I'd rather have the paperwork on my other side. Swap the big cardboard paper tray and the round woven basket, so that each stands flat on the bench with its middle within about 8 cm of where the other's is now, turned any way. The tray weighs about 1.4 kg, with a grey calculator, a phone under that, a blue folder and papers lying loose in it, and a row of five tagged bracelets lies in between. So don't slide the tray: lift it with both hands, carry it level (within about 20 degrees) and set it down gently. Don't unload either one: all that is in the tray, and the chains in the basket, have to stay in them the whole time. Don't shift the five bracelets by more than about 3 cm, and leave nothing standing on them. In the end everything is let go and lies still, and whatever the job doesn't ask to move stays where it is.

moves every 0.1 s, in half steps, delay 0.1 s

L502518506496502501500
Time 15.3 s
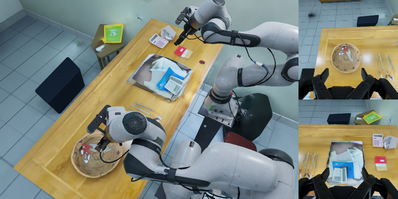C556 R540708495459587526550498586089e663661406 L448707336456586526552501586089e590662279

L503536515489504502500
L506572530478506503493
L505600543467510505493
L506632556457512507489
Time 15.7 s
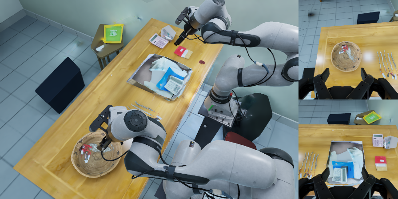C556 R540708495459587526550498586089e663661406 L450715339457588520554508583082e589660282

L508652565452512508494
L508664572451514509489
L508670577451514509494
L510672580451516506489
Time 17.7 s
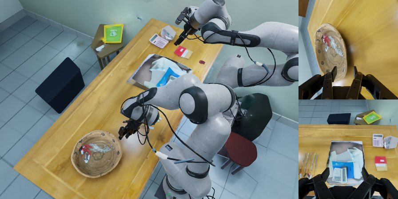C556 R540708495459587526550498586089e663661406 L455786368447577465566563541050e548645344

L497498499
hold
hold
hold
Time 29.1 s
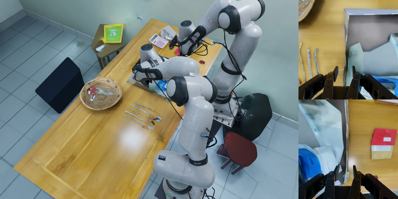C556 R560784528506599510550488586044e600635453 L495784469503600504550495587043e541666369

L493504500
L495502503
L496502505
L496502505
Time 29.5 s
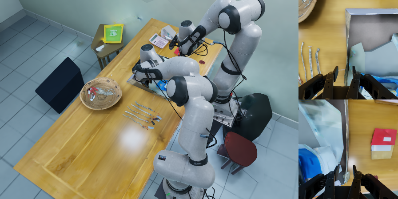C556 R560784528506599510550488586044e600635453 L495785468502600503550496586043e541666369

L499502506
L499502506
L499502506
L499502506
R500516500 L499518506
R501532502 L501534504
R504554502 L501556504
R508572504 L502572506
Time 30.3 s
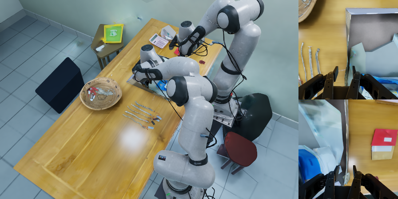C556 R559787528505599510550488586044e597636456 L494787468501600502550497586043e541667370

R508574504 L501572509
R509568506 L502566511
R504554507 L505550514e510540522
R501540509 L505540514504500495500e511534519
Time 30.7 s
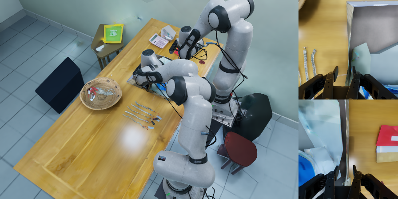C556 R561797528506599510550488586044e590639461 L494797467501600501549499587043e541671373

R498530508 L503530515505502497500
R497524507 L502526513503504498500
R496516505500500500489 L501518512504506499490
R495510503500500500489 L501512512504506499490
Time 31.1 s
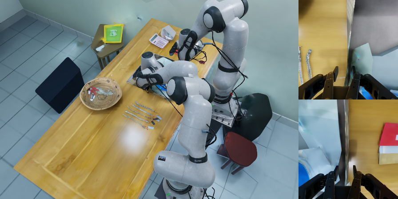C556 R561801529506599510550488586042e587642465 L495800468502600502548498588040e542674375

R495504503500500500482 L502508511504506499484
R495502503500500500491 L501506509503504498491
R494502502500500500469 L501506509503504498470
R496502501500500500476 L503506508503504498476
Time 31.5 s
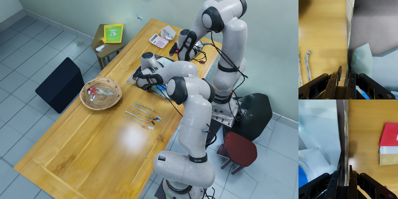C556 R561802529506599510550488586021e586642466 L495801468502600502549497587020e542675375

R496502501500500500479 L502506506502504499480e513512505
R498502501500500500489 L499506503501504502489e515510504
R498502501500500500491 L497506499500502500494
R498502501500500500491 L497506499500500500494
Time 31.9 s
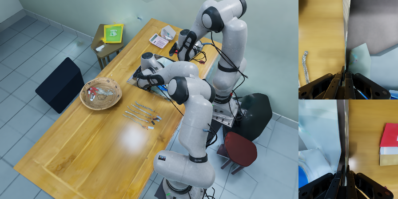C556 R561802529506599510550488586009e586642466 L495801469502600503550496586006e543676375

R498486501500500500491 L497490499500500500494
R498472501 L497476499
R498444501 L497448499
R500416500 L499420498
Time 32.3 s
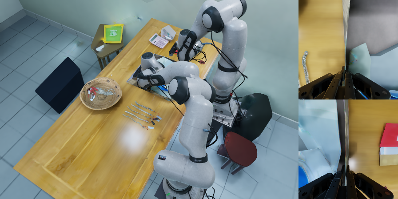C556 R561801529506599510550488586009e587642465 L495801469502600503551496586006e544676375

R500390500 L499394498
R502372496 L501376494
R506376491 L503378491
R507388486 L505388487e500442461
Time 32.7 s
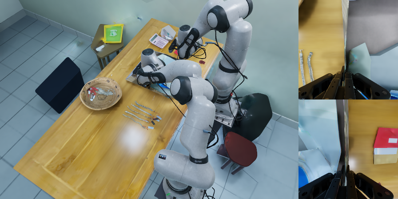C556 R560791531506599510550488586009e592639460 L494791471500600505552496585006e545673373

R508418483 L508418483497496495494e499454469
R509442482 L509442482495496496494
R509462482 L509460482495496496494
R509470482 L509468482495496496494
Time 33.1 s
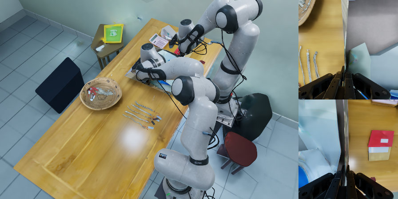C556 R560784531506599510550488586009e598636455 L494784471501600505552496585006e546670371

R508470483 L508468483495496496494
R506470484 L506468484498496497494
R505470487 L504468485
R502472492 L502470489
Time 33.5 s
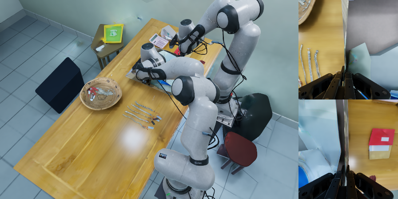C556 R561783530507599510550488586009e600635454 L495783470501600503552497585006e546669371

R501480494 L502478492
R501488497 L499488496
hold
L498506501
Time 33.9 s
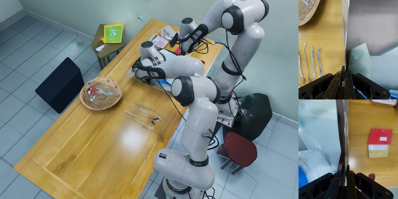C556 R561780529506599510550488586009e603635451 L495779468503600504551496586006e545666369

R499506503 L498508504
R499504506 L498508504
R499504506 L497508507
R499504506 L497508507
R499504506 L497508507
R499504506 L497506507
R499504506 L497506507
R499504506 L497506507
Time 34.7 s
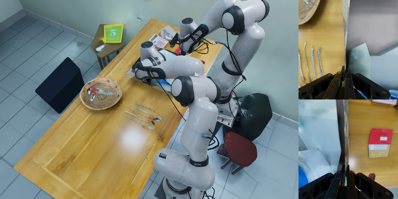C556 R561780529506599510550488586009e604635451 L495780468503600503550496586006e545666369

R497502507 L496504508
R497500507 L496502508
R497500507 L496502508
R497500507 L494500506
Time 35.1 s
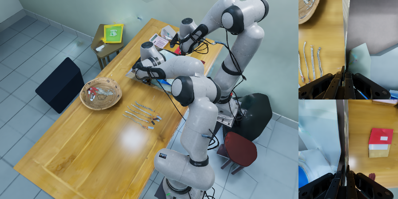C556 R561781529506599510550488586009e603635451 L495780468502600503550496586006e545666369

R498500504 L496500505
L497500502
hold
hold
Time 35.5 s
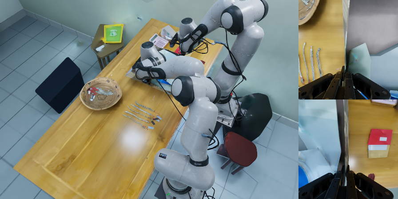C556 R561780529506599510550488586009e603635451 L495781469502600504550496586006e545666369

hold
R492492488 L489490488
R486484476 L483482475
R469468446 L465468449
R456454421 L454452420
R442446385 L439446384
R437444359 L434442359
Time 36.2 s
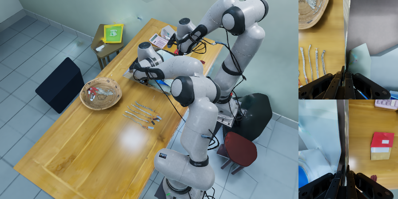C556 R553777524506599511549488586009e604634448 L487777463501600503549497587006e544663366

R436456341 L433456343e486410411
R439468334 L436470333e484416412
R442482332 L440484333499504496494
R444490335 L444492335499504496494
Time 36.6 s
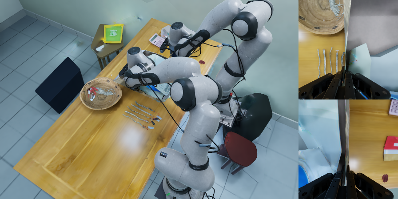C556 R539773503505599512548488587010e608633441 L473772443500600503549497587006e542654358

R445494339 L444496338501504494494
R444494342 L443496341501504494494
R444494345 L443496343503504493494
R443494348 L442496346503506493494
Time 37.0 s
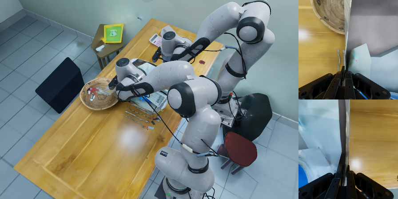C556 R526773481504599511548489587010e608633437 L460772420500600502548499588006e537647349

R441494352499504496490 L442496349504506495494e459454421
R441496354498504494490 L441498352504506495494e462460426
R439502356499504491490 L439500353502504496494
R437506357499504491490 L438504354502506496494
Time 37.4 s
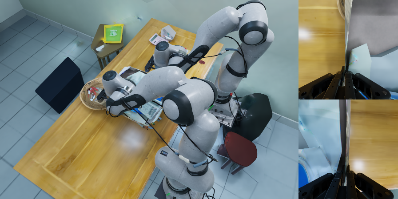C556 R513771459502599511548489587010e604633435 L447771399501600503548497588006e532642341

R436508358499506491490 L436506355501506497494
R436510358498506489490 L434506356501506497494
R434510359498506489490 L433508357501506497494
R434508359498506489490 L431508358502506496494
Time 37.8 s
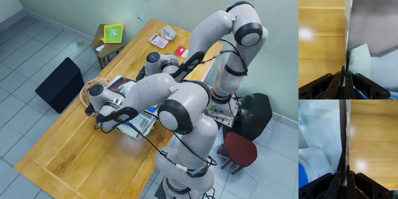C556 R501771438501599511547490587010e595634434 L435770377501600503548497588006e526639335

R431508358499508491490 L428508361502506499494
R431508358501508490490 L426506362502506499494e457500483
R431508361502508489490 L426506364502508499494e458506495
R430508364505506489490 L423506368500508500494
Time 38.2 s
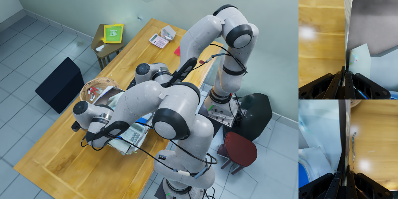C556 R488771416501600509547492588010e583638433 L423771354502600503548496588006e519639331

R429510367505508489490 L421504372500506500494
R427510366505508489490 L418504372499506498494
R427512366505508489490 L418504374496506498494
R427512366505508489490 L417506373496506498494
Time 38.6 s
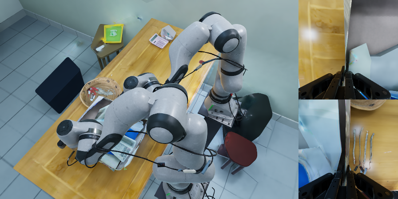C556 R475771395502600509547492588010e569644430 L410771333500600505548495588006e511640330

R433530376505508489490 L423526386495506496494
R440548386506508491490 L430544395497506495494e409564561
R458574413506508491490 L446572423496508493494
R471592435506508491490 L457592447496508493494
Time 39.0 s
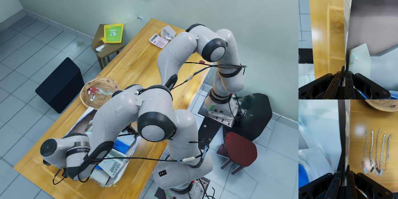C556 R464775377502600508547492588010e556654425 L399774315499600505547496588006e500646334

R486602461506508491490 L472602473496508493494
R495600479507508493490 L481604489498508494494e430586569
R499586488507508496490 L486590500499506496494e447578565
R503570491506508498490 L488574503499506498494
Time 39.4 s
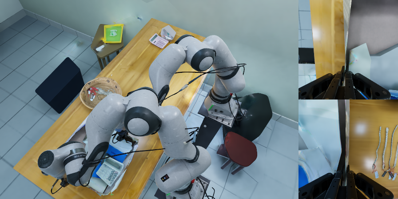C556 R461789372505599508547490588010e547664421 L397788310501600504548496588006e490655341

R506558494506508498490 L492562506499508498494
R507550496506506501490 L492554506501506497494e475556541
R508542494506506501490 L493544504502506499494e480550538
R510536493506506501490 L496538505502506499494
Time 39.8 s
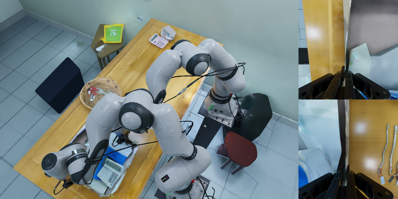C556 R460797372506599509547489587010e544669420 L396797310501600503548497588006e486663347

R513532494504506499490 L499532506501506497494
R512528497504506499490 L499528506501506497494
R513520498504506499490 L500520507501506497494e493532526
R513512498504504499490 L502512506503506498494e497524521
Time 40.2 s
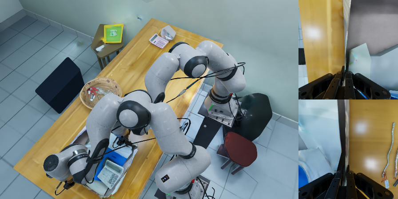C556 R460801371506599509548489587010e542671419 L395801310501600502548497588006e484667350

R515512497504504499490 L502508506503506498494
R516512499504504499490 L503502505501506497494
R516512499504504499490 L504502507
R516512499504504499490 L504502507
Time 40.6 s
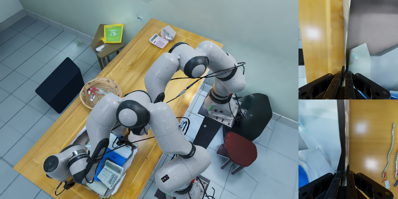C556 R460801371506599509548490587010e542671419 L395802310501600503549497587006e484669351

R516512499504504499490 L504502507
R516512499 L504502507
R516512499 L504502507
R516512499 L504502507
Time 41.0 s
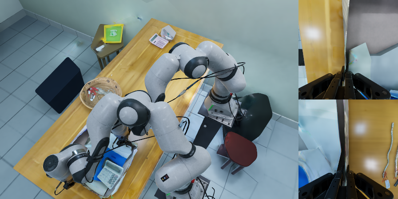C556 R460801371505599510549489586009e542671418 L395802310502600502550497586006e484670352

R516512499 L504502507
R516512499 L504502507
R516510499 L504502507
R509504499501500497519 L502500503504500499522
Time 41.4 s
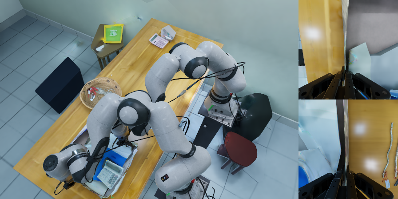C556 R460801371505599511549488586009e543671418 L395802310502600502551497586006e484671353

R500498500501500497519 L500498500504500499522
R500496500501500497518 L502498499502498499521
R497494502501502497510 L510500493502498496511e501512512
R492476503 L516500492e506512516
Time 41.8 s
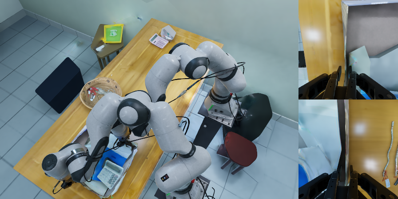C556 R461801370505599511549488587028e543671418 L393800311501600504551497586028e484671353

R489460502 L518500488
R489460502e507488507 L520506487e502500503
R490430499496506501500 L520498487
R494440499496506501500e518470512 L522500485497496495500e504484488
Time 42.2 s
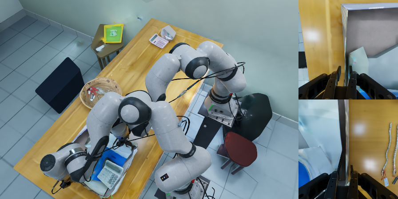C556 R459798371505599512549487586028e544670418 L392798312501600505551496586027e485671354

R497418495492508503500 L522488485497496495500
R497396521484516508500 L524476486497496495500
R498374547478522515500 L524462489497496495500
R497398603473528521506 L528452491499494496500
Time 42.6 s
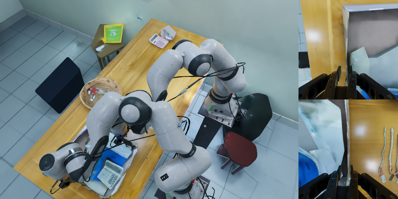C556 R457787371500600508553493585028e548664421 L391795310500600503553498585027e486670354

R498432648469532526506 L532450493500494493500
R504472678469532528507 L536452493500492493500e529462490
R508496687469530528500 L539454493502492492500e530464492
R510504684469528528505 L540452492500492493515
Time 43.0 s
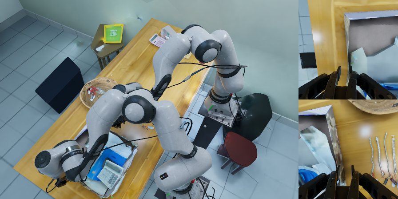C556 R453780394487599496565511575036e556654432 L390786311499600504553498585027e489667353

R506502677470528530500 L541448489499492491515
R501498673471526532505 L541440489499492491526
R498494673471526532500 L541434489502492492517
R492494674474528532500 L539432490502490492527
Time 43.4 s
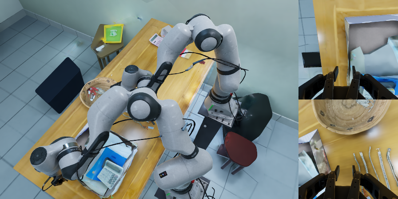C556 R453783421472595485572531562041e561650446 L390776310499600502554498584049e493663353

R487494678474528532500 L539434490502490492521
R481498676475528534506 L538442492502490492522
R473504675473528535506 L536450493502492492513
R470506663472528533506 L535462491502492492516
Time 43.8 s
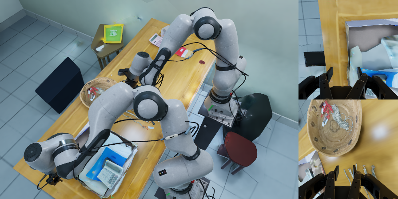C556 R454784448457588480574547548048e566653465 L391764310499600503553498585076e497659352

R465504652472526533500 L532470490501492490510
R463498617476522528500 L532480490499492491510
R459490593481518525500 L529488490499492491500
R459482557487512521500 L529498490499492491500
